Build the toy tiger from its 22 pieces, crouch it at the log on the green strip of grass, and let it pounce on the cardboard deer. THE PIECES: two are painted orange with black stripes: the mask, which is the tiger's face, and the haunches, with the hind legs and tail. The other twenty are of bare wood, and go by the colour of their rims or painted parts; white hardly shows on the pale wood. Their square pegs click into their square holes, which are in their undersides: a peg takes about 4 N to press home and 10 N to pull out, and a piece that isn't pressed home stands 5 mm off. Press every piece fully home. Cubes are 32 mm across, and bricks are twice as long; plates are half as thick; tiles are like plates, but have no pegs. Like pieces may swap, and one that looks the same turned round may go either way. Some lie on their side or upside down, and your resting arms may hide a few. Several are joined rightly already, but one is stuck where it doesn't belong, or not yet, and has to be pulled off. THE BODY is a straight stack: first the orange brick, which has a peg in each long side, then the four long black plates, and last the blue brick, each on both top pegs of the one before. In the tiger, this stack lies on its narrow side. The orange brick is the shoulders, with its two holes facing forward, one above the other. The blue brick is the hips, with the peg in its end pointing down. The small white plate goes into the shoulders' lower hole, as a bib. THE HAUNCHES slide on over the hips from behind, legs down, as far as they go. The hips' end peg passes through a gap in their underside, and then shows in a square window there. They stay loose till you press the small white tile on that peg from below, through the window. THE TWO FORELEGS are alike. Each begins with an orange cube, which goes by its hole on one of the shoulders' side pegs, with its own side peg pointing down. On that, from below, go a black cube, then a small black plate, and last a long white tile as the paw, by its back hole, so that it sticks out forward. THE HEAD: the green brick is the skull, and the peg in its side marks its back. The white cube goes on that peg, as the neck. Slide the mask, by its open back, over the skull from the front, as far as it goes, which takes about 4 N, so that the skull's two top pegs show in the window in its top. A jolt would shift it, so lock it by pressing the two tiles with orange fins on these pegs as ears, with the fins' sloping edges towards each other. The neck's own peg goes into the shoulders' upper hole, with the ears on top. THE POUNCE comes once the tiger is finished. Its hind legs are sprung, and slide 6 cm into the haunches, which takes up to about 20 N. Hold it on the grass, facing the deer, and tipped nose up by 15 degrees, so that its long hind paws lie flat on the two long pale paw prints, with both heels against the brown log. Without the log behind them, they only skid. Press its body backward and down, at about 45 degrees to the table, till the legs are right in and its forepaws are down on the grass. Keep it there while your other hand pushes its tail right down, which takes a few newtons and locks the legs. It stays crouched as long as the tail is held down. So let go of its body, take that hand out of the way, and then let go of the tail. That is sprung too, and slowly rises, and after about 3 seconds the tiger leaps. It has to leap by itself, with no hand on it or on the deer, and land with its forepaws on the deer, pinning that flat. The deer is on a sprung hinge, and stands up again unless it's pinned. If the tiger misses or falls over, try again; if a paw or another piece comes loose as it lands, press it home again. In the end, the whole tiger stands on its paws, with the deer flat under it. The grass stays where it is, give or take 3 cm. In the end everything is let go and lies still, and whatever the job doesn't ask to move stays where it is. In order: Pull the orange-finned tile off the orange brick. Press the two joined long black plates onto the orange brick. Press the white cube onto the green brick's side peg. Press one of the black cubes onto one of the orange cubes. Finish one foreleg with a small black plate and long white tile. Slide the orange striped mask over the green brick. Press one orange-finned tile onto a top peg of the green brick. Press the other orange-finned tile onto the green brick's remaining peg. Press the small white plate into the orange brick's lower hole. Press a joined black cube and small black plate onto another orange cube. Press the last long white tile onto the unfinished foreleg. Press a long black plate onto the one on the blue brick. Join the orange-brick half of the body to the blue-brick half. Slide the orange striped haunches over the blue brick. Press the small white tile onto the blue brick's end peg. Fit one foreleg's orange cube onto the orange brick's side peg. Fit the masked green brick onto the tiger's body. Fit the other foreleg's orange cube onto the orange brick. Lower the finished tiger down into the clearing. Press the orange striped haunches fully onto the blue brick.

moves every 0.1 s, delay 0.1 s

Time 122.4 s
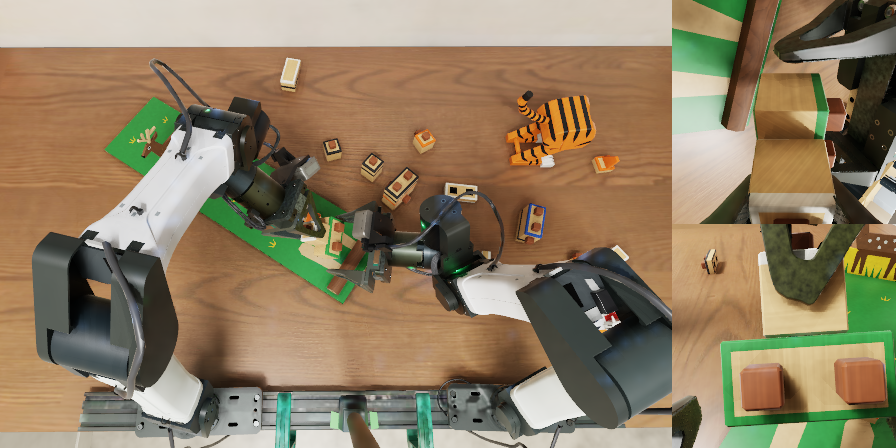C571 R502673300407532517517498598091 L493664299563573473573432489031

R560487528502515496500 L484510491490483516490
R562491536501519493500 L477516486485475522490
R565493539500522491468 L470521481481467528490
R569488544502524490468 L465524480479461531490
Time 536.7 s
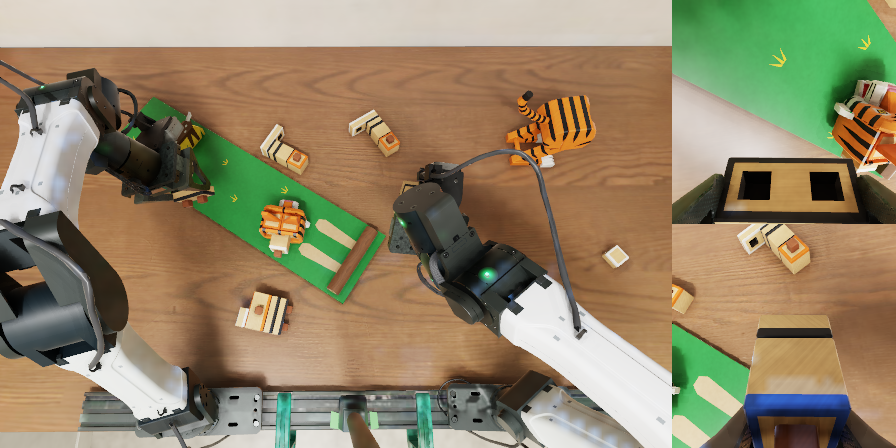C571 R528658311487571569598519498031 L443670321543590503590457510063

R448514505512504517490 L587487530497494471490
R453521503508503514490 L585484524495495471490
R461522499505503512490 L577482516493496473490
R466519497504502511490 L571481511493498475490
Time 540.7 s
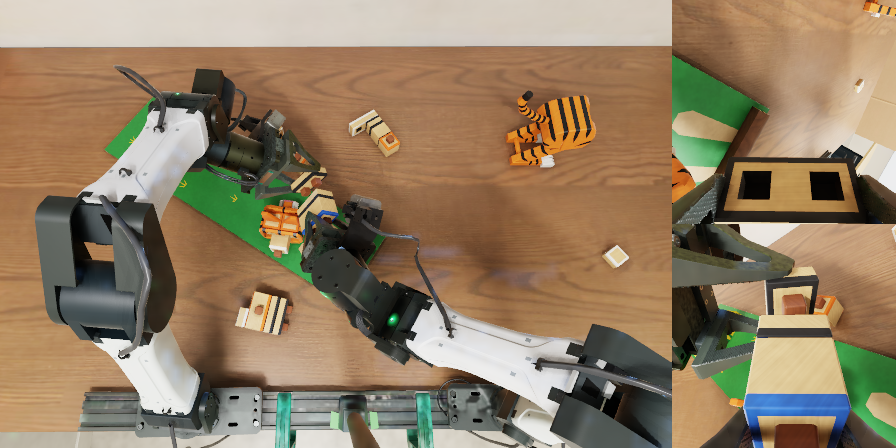C571 R494663309462542582581557509031 L490666324579561497560423520063

L503499487
L502498488
L501498488
L502499488
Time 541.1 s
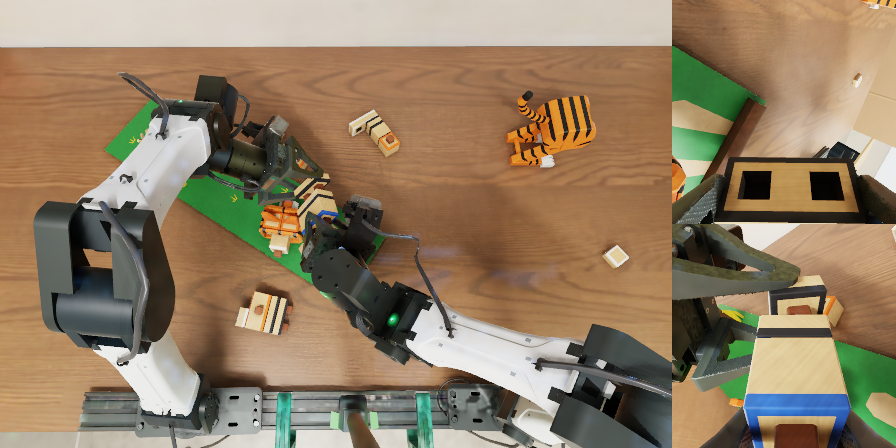C571 R494663309462542582581557509031 L491666322580560497559422520063

R500499501 L503500488498500499490
R500498502501501500490 L503500489
R501498502 L503501490
R500498502 L502500490
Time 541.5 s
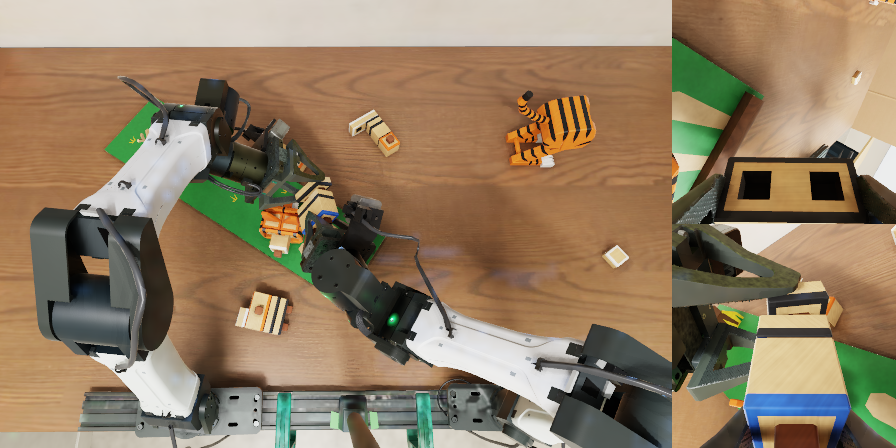C571 R494663309462542583581557509031 L491665320580560497559422521063

R500498502 L502500491
R499498501 L502500491
R499498501 L502500491
R499498501 L502500491
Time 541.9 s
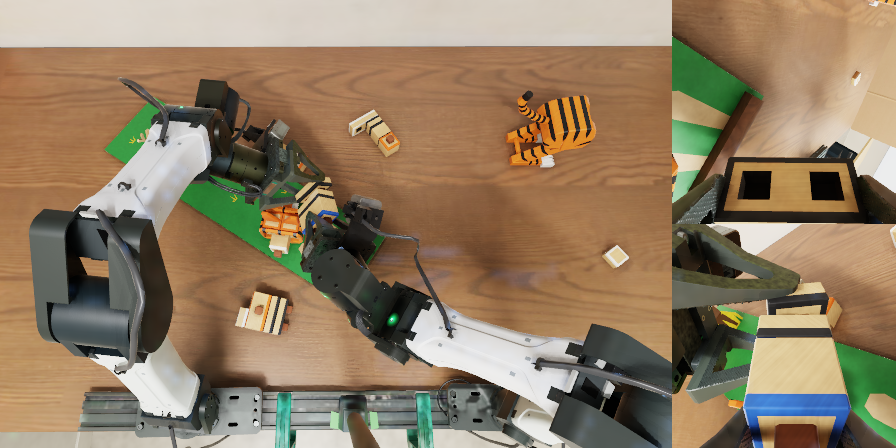C571 R494663309462542583582557508031 L491665320580559497559422521063

R499498501 L502500491
R499498501 L502500493
R499498501 L502500493498502498490
R500498502 L503500494498502498490
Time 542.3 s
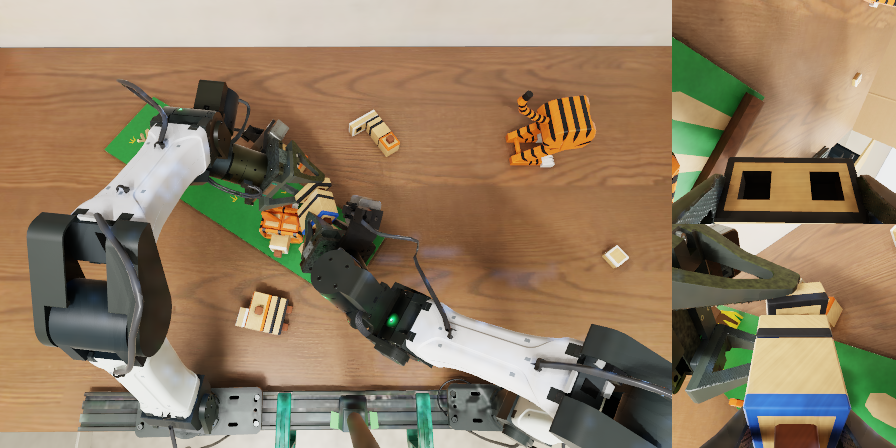C571 R494663309462542583582557509031 L491665320580560498559422521063

R500498502 L503500494498502498490
R502499502 L502501494497502498490
R504500503501502500490 L501501495495503497490
R507504503500503498490 L499498496496503497490
R511508505500504497490 L499494498499503496490
R518515507499506495490 L500491501501502495490
R524522508498508492490 L499487502502501494490
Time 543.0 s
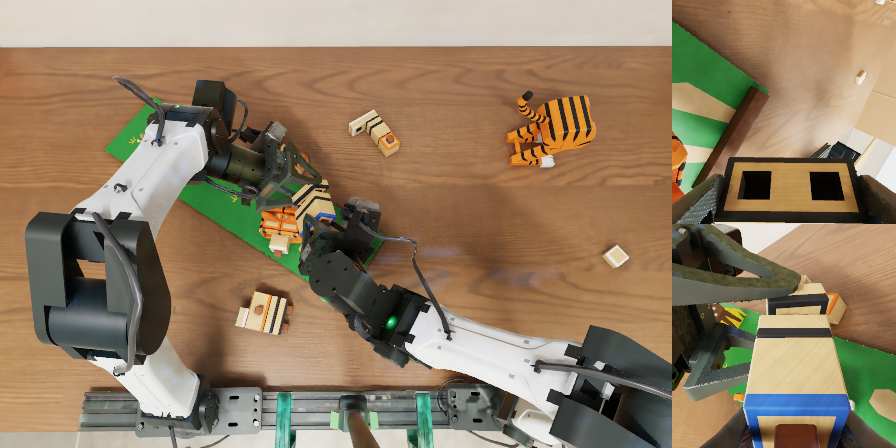C571 R493663308461541582581557510031 L490665319579561496560423522063

R524521507498508492490 L499488503502501494490
R522519506498507493490 L500488503502501494490
R519527501496504492490 L504479505503501491490
R516534495493501491490 L507470506504500488490
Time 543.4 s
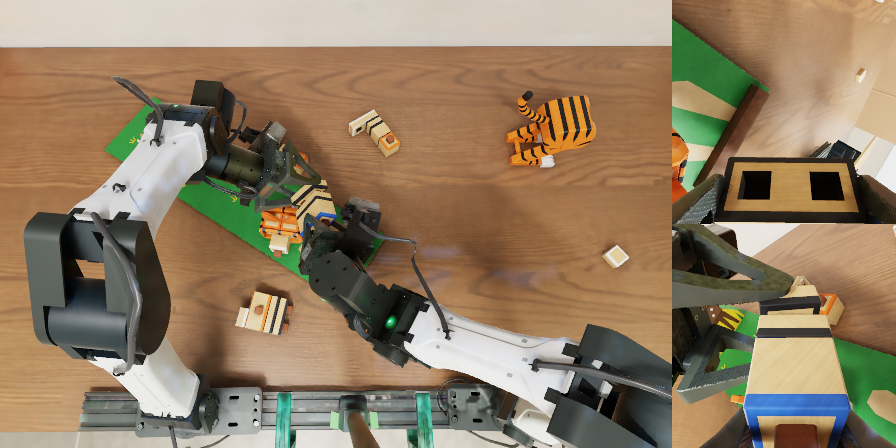C571 R493663308462542583582557509031 L490665318579561496560423521063

R516534496493501491490 L507471506501501488490
R517534496494501491490 L507473506498501487490
R517533496494501491490 L507475506495502485490
R518537496493501489490 L509479505493503484490
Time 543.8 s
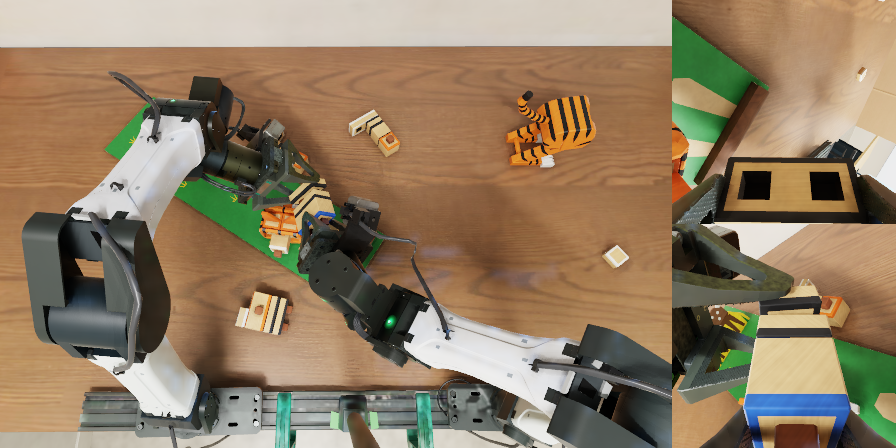C571 R492662308461540583580559510031 L489664319579561493561424522063

R517532497494501490490 L509485503490503485490
R516526499495502492490 L509489501489502486490
R515512505499504495490 L512497493489502489490
R514498512502506498490 L514504485489503493490
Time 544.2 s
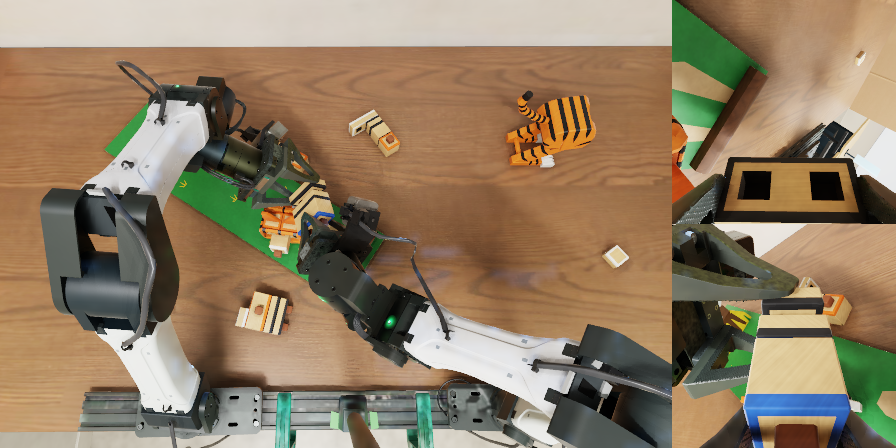C571 R492662308461540583580559509031 L490664317581556483558424529063

R515500512502506497490 L513503487492503494490
R515500513502506497490 L513502485491503495490
R519499517502508497490 L516501479489503494490
R522498521503511497490 L519500475488503494490
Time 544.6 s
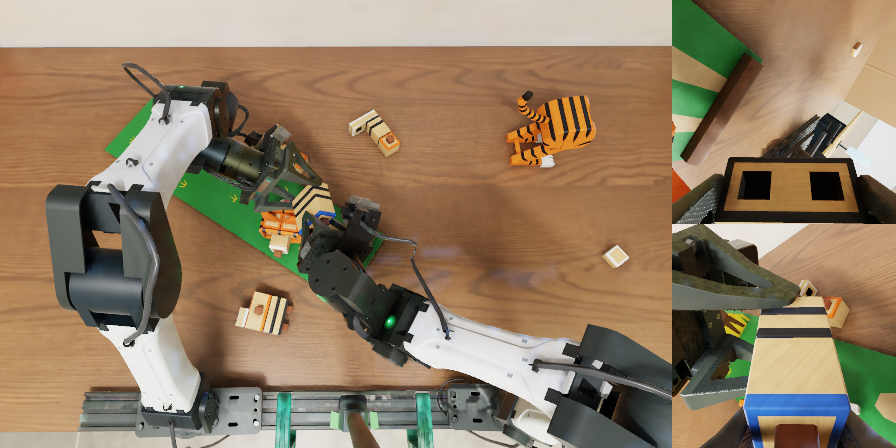C571 R493662309461540583580559509031 L490664316582555482558424529063

R526496525503513497490 L522499469486504493490
R530494530504515498490 L526497463484505493490
R529493530505515498490 L525496464484506494490
R528492530505515499490 L524495465485506494490
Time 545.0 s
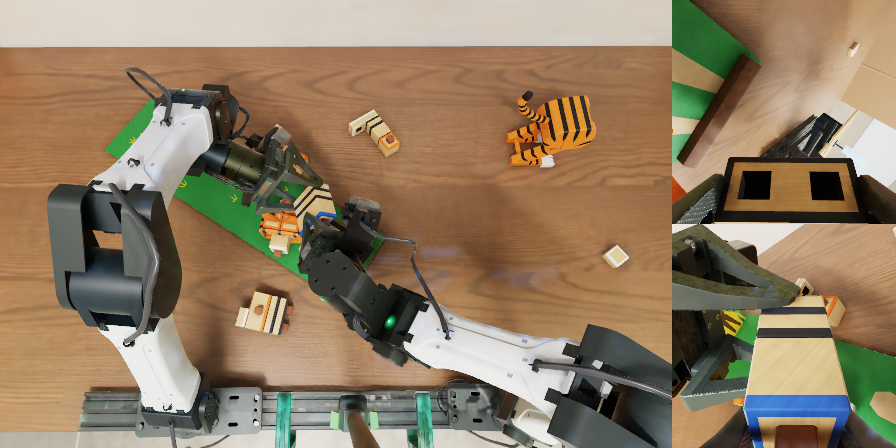C571 R493663308462541583581558508031 L491665316583553482556423530063

R521495521503511499490 L517498476489504495490
R513498513502506499490 L510500486493503497490
R508500506501502499490 L504502495496501498490
R502503498499499499490 L498504503500500499490
R501503498499498499490 L497504505
R501503497 L496505506500499500490
R501503497 L496505506
R501503497 L496505506
R501503497 L496505506
R501503497 L496505506
R501503497 L496505506
R501503497 L496505506
R501503497 L497504505
R501503498 L498504505
R501502498 L498503505
R502502498 L498503505
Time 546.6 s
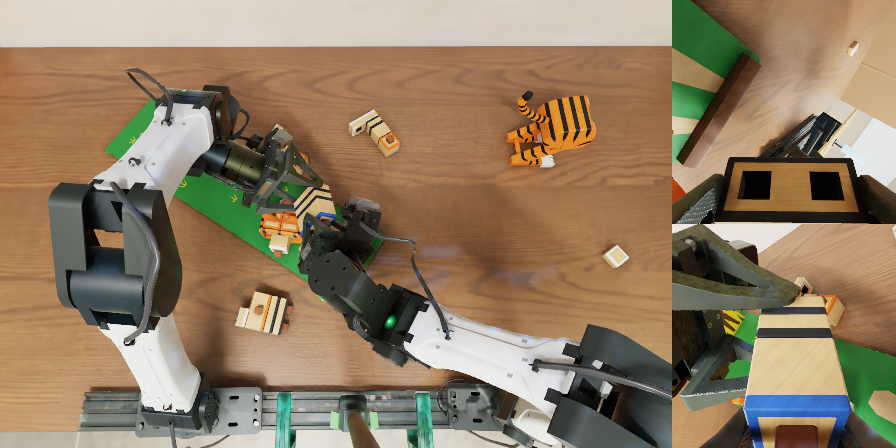C571 R493663308462541583581558508031 L491665316583553482556423530063

R501502498 L498503505
R501502498 L498503505
R501502498 L498503505
R501502498 L498503505
R502502498 L498502504
R502501499 L497501503
R502501499 L497501503
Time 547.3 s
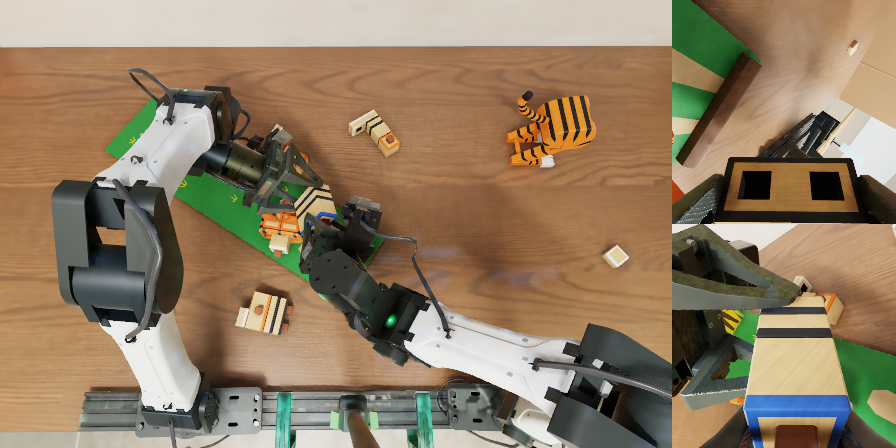C571 R493663308462542582581558508031 L491665316583552481556423531063

R501501499 L497501503
R507499506501503499490 L507498492498501499490
R513496513503507499490 L517495480494502498490
R517494518504509499490 L521493472491503496490
R520492522504512499490 L524491465488504496490
R523490527505514500490 L526488458485505495490
R528488532506517500490 L530485451482506494490
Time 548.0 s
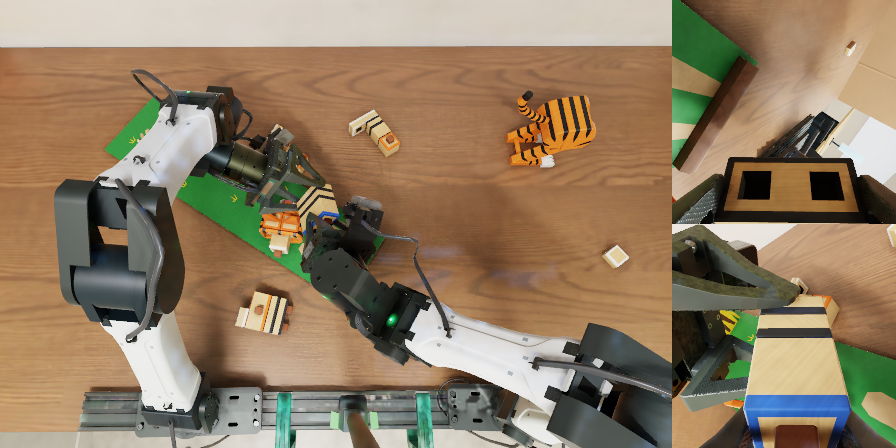C571 R494664309463542583582557508031 L492666316584552482555422530063

R527488531506517500490 L530485452483506494490
R527488531506517500490 L529485453483506494490
R519491522504512501490 L521489465488504496490
R510493513503507501490 L513493477493502498490
R503496504501502501490 L506495487497501500490
R497499495500498501490 L498498497501499502490
R496499495 L498498499
R496499494500497501490 L497498500501499502490
R498499496 L497498499
R498499496 L498498498
R498499496 L499498498
R498499496 L499498498
R498499496 L499498498
R498499496 L499498498
R498499497 L499498498
R498499497 L499498498
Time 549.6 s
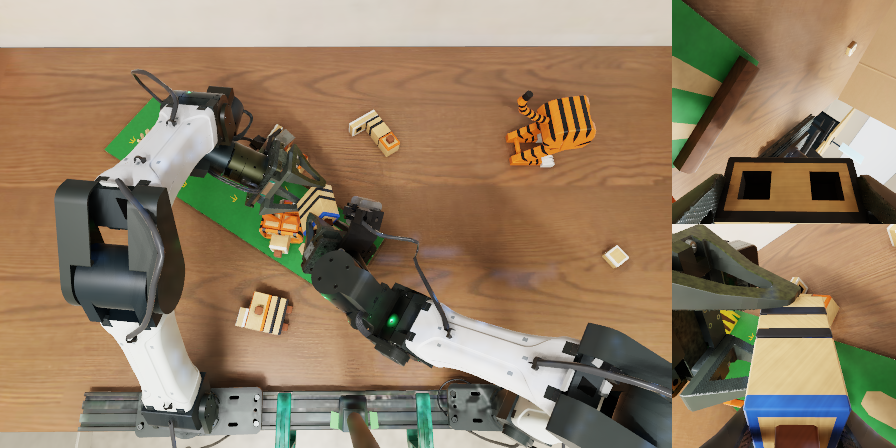C571 R494664309463542583582557508031 L492666316583552482555422530063

R498498497 L498497499
R498498497 L498497499
R498498497 L499497499501499502529
R498498497 L499497499501499502529
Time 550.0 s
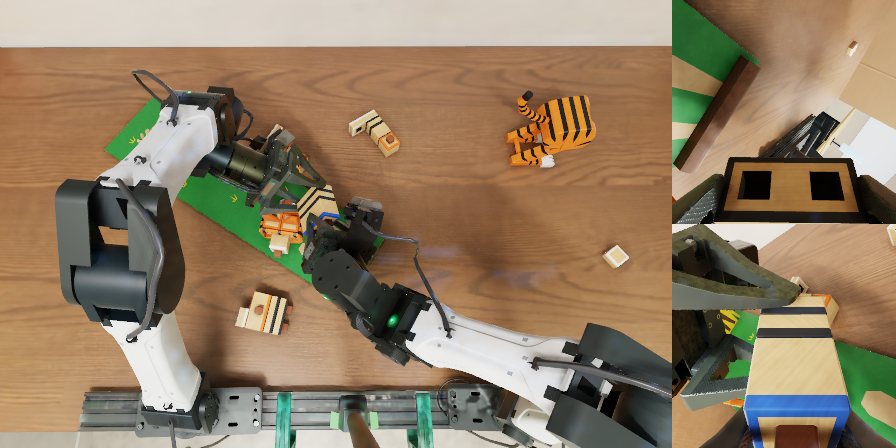C571 R494664309462542583582557508031 L492666316583552482555423531065

R498498498 L498497498501499501523
R501495502 L498496496
R502496504 L499496496
R502496504501503500490 L498496496
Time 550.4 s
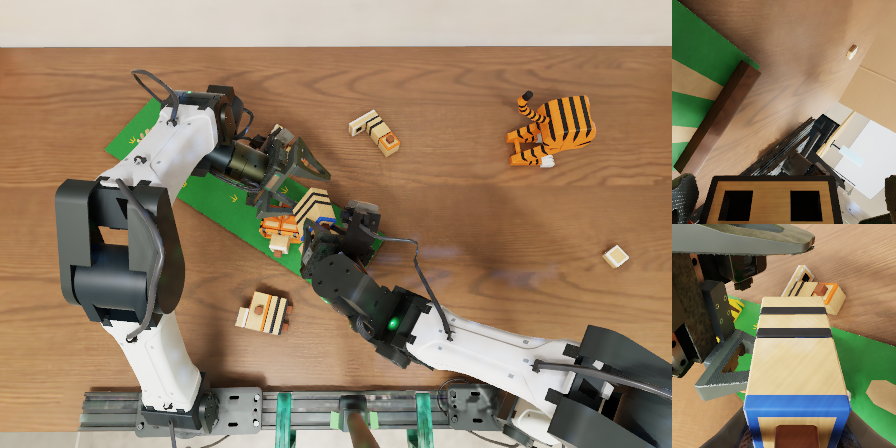C571 R493665307459543580581557511031 L492666317583553482555423531091

R502496504501503500490 L498496495
R502496504501503500490 L498496495
R502495505501503501490 L491491497
R502495505501503501490 L483486499
R502495505501503501490 L468482494497497506500
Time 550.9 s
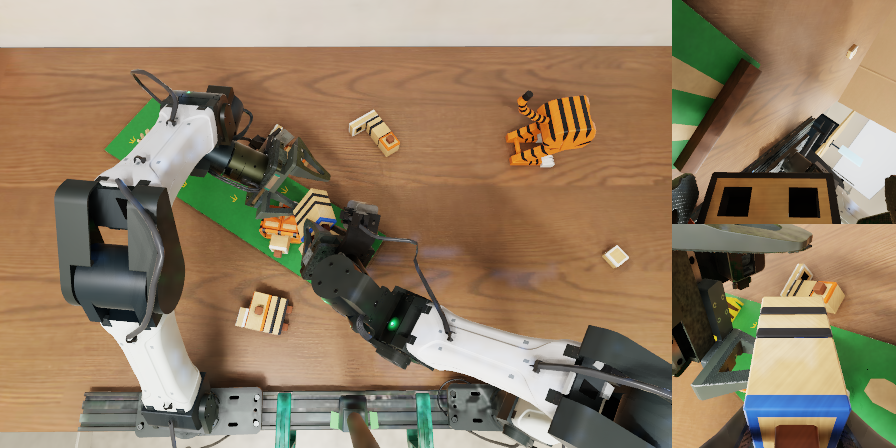C571 R493665307459544580582557511031 L491666316583552482555423533091

R502495505501503501490 L458482489494494510500
R502495505501503501490 L457494468485487519500
R502494505502503501490 L461503452480481526500
R502494505502503501490 L466516434472474530500
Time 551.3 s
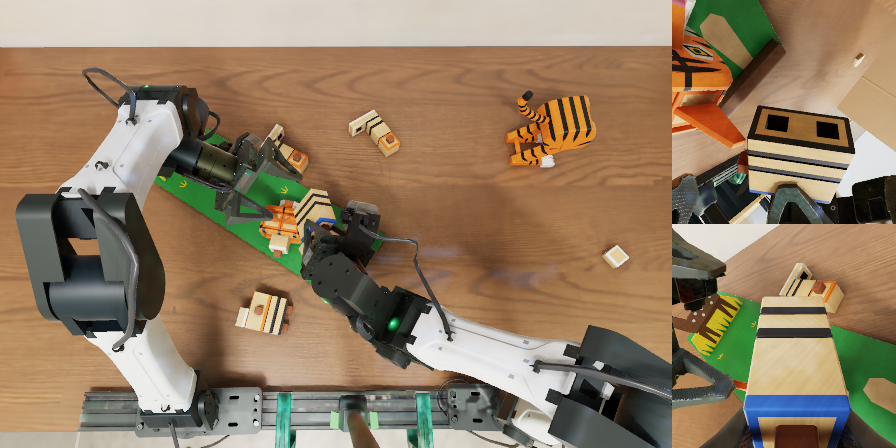C571 R493665307459544580582556511031 L480662312579559484559434547091

R501494504501503501490 L467526429466468532500
R501494504 L468534430465465531500
R500494504502502502490 L468536434467463530500
R499492505502502502490 L472536441472465527500
